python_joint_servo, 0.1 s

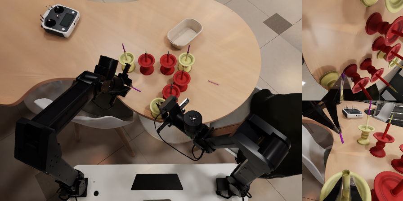R joints 45 98 23 62 2 -4, 301 -16 99, 70 67 -25, 70 -71 4, 9. L joints -24 95 70 -32 15 -81, 374 102 117, 34 -43 -84, 73 -44 52, 3. Camera -43 12 902, 41 1 -91, -1 -100 -1
right.servo_j([0.781, 1.702, 0.400, 1.076, 0.027, -0.070])
right.gripper.move(0.009)
left.servo_j([-0.410, 1.663, 1.216, -0.557, 0.265, -1.419])
left.gripper.move(0.003)

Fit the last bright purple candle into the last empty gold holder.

right.gripper.move(0.000)
left.servo_j([-0.468, 1.567, 1.152, -0.473, 0.245, -1.303])
left.gripper.move(0.000)
